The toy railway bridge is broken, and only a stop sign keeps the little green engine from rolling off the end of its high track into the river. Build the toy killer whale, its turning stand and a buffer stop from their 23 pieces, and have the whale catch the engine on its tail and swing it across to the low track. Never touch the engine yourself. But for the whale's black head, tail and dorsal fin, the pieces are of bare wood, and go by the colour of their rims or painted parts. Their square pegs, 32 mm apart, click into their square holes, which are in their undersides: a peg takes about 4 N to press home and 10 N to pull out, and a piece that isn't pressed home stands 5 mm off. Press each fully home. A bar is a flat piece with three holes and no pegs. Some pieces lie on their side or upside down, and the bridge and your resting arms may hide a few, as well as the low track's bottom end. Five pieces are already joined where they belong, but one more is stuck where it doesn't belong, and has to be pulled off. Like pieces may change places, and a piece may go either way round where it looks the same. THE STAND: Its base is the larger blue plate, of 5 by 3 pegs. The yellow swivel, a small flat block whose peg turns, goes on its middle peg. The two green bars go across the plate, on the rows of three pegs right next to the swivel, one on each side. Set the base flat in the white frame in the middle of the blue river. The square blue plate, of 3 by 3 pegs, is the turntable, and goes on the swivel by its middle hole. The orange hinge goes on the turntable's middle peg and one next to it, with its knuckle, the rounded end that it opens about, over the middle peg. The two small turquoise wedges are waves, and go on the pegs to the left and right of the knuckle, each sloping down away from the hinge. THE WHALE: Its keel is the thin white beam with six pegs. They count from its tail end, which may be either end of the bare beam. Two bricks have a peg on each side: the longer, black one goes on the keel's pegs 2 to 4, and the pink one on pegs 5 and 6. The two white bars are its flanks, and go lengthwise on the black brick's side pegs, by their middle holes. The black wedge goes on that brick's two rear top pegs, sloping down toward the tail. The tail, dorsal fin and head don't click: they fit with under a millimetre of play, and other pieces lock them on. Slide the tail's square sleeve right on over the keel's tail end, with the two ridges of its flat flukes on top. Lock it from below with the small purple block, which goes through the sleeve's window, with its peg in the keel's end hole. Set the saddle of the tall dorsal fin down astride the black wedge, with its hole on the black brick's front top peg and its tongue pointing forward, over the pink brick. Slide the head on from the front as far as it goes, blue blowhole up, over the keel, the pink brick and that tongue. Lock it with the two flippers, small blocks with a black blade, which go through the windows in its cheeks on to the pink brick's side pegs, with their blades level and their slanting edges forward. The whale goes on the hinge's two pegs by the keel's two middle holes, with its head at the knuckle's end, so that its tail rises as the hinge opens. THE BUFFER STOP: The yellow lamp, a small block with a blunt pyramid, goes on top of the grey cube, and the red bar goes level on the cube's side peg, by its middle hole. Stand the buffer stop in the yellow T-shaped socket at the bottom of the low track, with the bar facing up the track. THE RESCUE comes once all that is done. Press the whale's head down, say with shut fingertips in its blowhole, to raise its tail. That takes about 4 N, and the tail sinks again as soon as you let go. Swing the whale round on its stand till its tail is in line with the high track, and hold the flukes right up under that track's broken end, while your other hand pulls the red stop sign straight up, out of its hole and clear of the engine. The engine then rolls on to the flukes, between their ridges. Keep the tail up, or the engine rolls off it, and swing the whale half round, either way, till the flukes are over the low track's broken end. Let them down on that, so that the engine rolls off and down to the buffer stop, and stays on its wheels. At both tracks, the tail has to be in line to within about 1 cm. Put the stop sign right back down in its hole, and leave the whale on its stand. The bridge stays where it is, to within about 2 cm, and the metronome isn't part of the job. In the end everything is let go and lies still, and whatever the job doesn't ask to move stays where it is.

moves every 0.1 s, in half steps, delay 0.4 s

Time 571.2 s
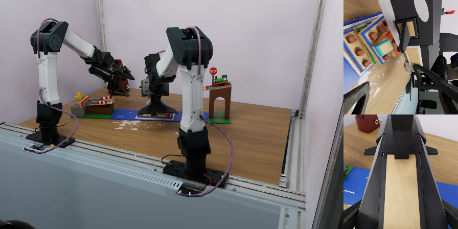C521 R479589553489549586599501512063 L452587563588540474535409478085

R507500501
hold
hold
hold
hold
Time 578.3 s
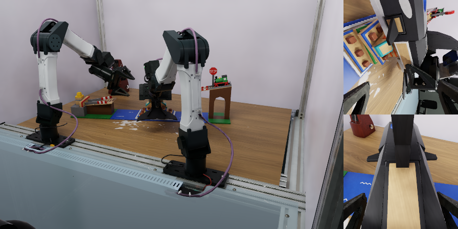C521 R480593555493543590600502507084 L452587563588540474535409477086

R509478433496500496500 L543450528528520511460
R510464415 L556440538543528516460
R516462409 L556448538551536525460
R526466411494502497500 L550464532554540530477
R563470433491506494500 L541484526554542533500
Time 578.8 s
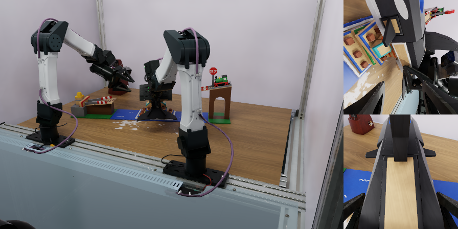C521 R480593553493546589600501507084 L453586563587541474536410476047

R594472452487510493500 L536496526553542535500
R623472477486512492500 L537510528551540536500
R643476491484512490500 L540518531551540536500
R640470500484506490500 L540536531546536533500
R630452507486502492500 L534552528541532532500
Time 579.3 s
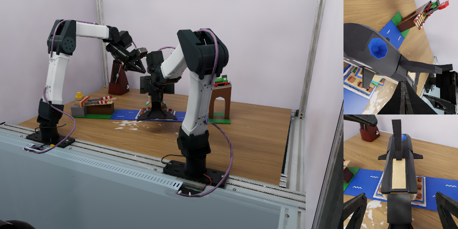C521 R484579539492541591600504507084 L468571572576559474533429437000

R623438511489498494460 L512566517526522528500
R618436511490496496460 L496570510514514522500
R605450510490494496473 L483552503507508515500
R594468513487492496500 L486528506506506508500
R572490523486490497500 L494498511508504500500
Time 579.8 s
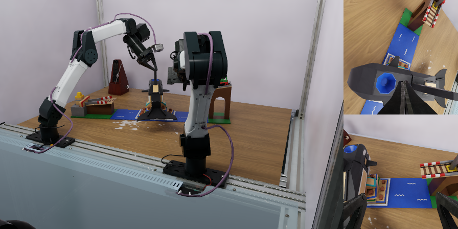C521 R515571539507546589600502491078 L481572579562576480524458413000

R560498533487488499500 L499480513511502494500
R534510542490488499500 L500480511511502494500
R516518546493488499500 L500482511510502496500
R499518533494488500500 L497482509507502496500
R493508521497490500500 L497484506506500497500
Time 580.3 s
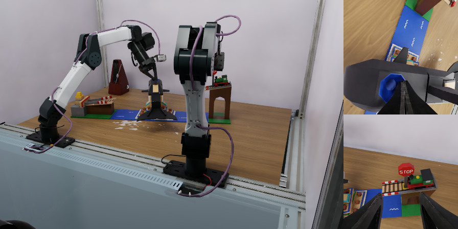C521 R540559542514546587599501484044 L480582578552582478524461411000

R493494513501492499500 L497484506
R494486511503492497500 L497486503
R496488510503494497500 L497486503
R496490510503494497500 L497490503
R494494509501494496500 L499492501
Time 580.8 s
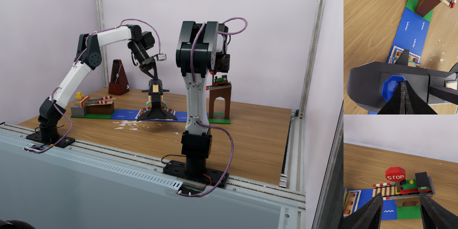C521 R544563547511551585599502486044 L480582579553582479522463410000

R497500506
R499502504
hold
L500504497
L500504497
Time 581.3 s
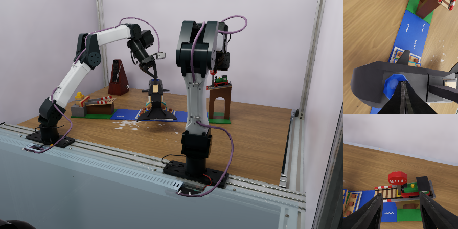C521 R544561548510550586599501488044 L480580580554582481522464409000

L500502497
L500502497
L500502497
L500502497
hold
L499514499
L497524500
L497536500
L499540504
L503530511
L504518516504500496500
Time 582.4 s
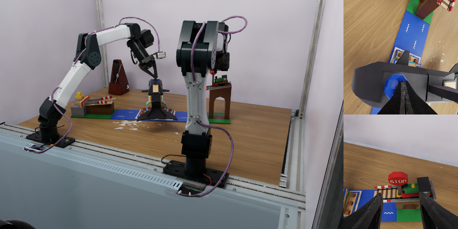C521 R544561548509550586599500489044 L480580579554582481522464409000

L503518514
L503520514
L500520511
L497520509
L494520509500498500500
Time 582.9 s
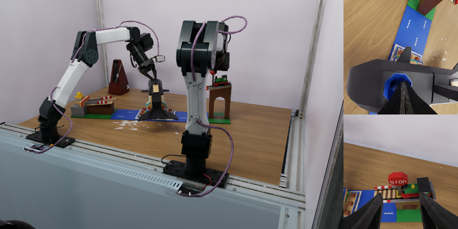C521 R544561548509550586599500489044 L479583579553582480523464410000

L490520507
L484518504
L482518504
L482516504500498500500
L482514504
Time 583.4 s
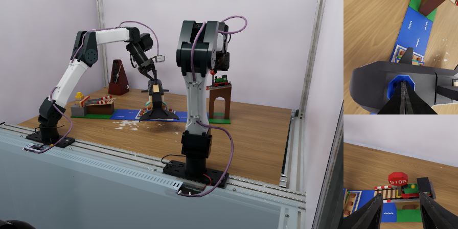C521 R544561548509550586599500489044 L479584580554582481523464410000

L480516503
L480516503503500497500
L477516500504502496500
L477516497507504496500
L477516497510508493500
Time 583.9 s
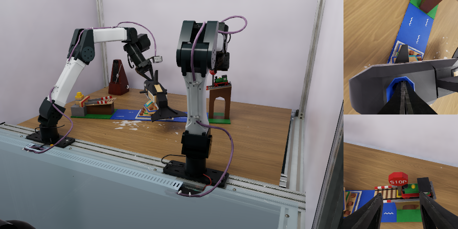C521 R544561548509550586599500489044 L476584579554582482525464410000

L479516499513510493500
L480516497517514491500
L482518499520518488500
L482518496524524487500
L483518495527528487500
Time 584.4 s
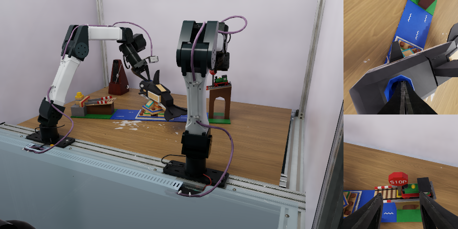C521 R544561548509550586599500489044 L471584577555582483523466409000

L484520493530530487500
L487520487532532487500
L489520486532534487500
L490522487532536487500
L491522489532538487500
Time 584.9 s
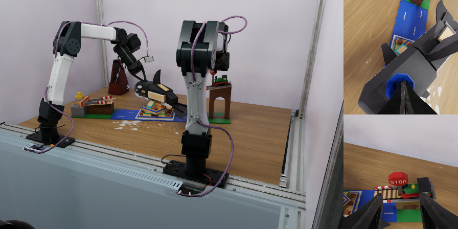C521 R544561548509550586599500489044 L467583574559580486510476403000

L491522486532538487500
L491522483530536490500
L491522483527532493500
L493524485525530497500
L496526484523528500500
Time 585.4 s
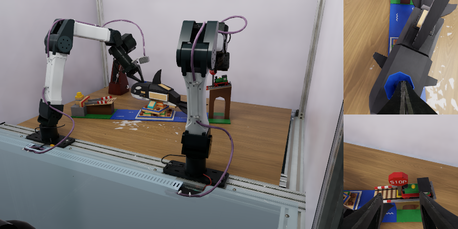C521 R544561548509550586599500489044 L465583571562578490492493401000

L496526484521526501500
L497528483520524503500
L497528483517522503500
L497530486516518504500
L497532489510514504500
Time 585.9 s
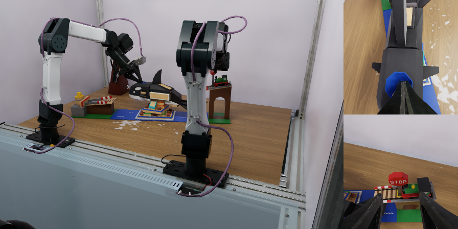C521 R544561548509550586599500489044 L463582568565576492473513405000

L496534493504508504500
L494538494501506504500
L491542494500504506500
L491544494497504506500
L490546493496502507500
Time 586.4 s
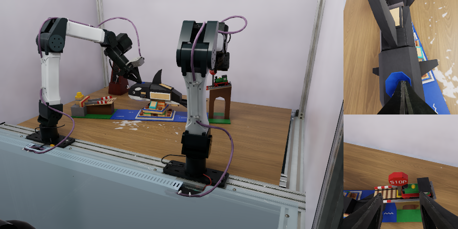C521 R544561548509550586599500489044 L463582566565576493464523409000

L491546492494502509500
L491546492493502507500
L491544492492502509500
L491544492492500509500
L491544492492500509500
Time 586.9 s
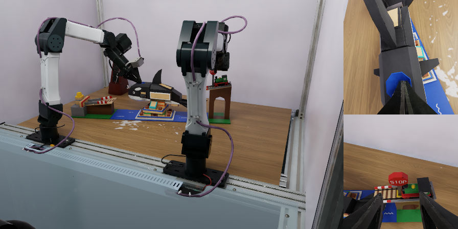C521 R544561548509550586599500489044 L463582566566575495463526411000

L489544492492500509500
L491540492492500509500
L491532494493500507500
L497520500496500504500
L499516501
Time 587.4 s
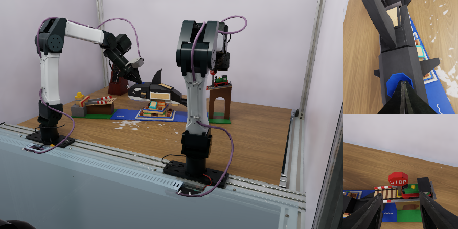C521 R544561548509550586599500489044 L462583566566575494463526411000

L499514501
L500512500
L499510499
L500506497
L501504496
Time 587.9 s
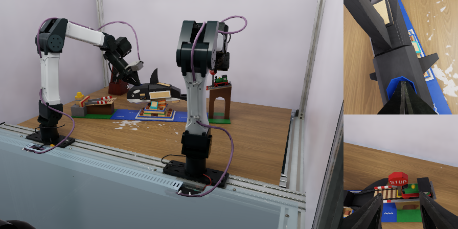C521 R544561548509550586599500489044 L461586565565576493462524411000

L501504496
L501504496
L500502497
hold
hold
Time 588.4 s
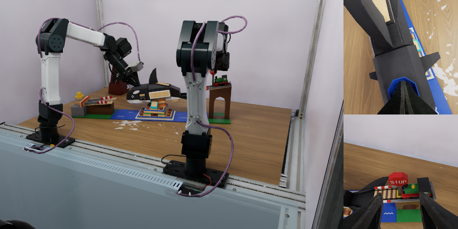C521 R544561548509550586599500489044 L461587566564576493462523410000

hold
R496502507501502499500 L500504497
R492504514501502496500 L500504497
R492504517 L499506499
R499506513 L499506499501502501500
R507510507 L499506499
R510510504 L497508500
R509508506 L494510500
R507508504 L494510500503502500500
R506508503 L497508497
R503502500 L500504497
